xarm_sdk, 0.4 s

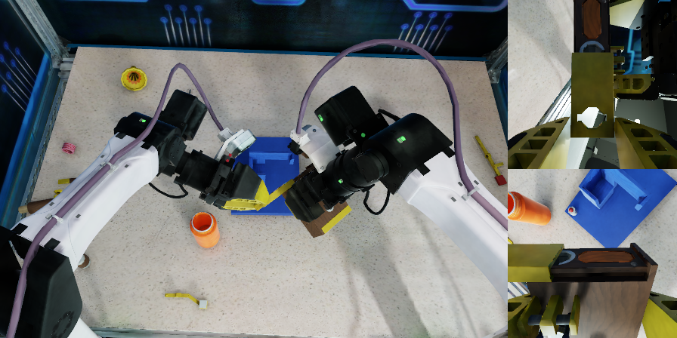R 290 -64 197, 11 33 -94, 67 -72 -17, 76. L 264 32 215, -30 -89 -34, -11 -32 94, 36. Camera 34 34 826, 43 1 -90, 4 -100 1
right.set_servo_cartesian([290.3, -63.6, 196.7, -169.5, -17.2, 40.1])
right.set_gripper_position(694)
left.set_servo_cartesian([264.4, 32.0, 214.7, 109.9, -0.1, -18.4])
left.set_gripper_position(327)

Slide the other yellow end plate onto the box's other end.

right.set_servo_cartesian([290.4, -63.6, 196.7, -169.5, -17.1, 40.0])
right.set_gripper_position(320)
left.set_servo_cartesian([264.8, 31.4, 214.6, 109.9, 0.0, -18.3])
left.set_gripper_position(441)
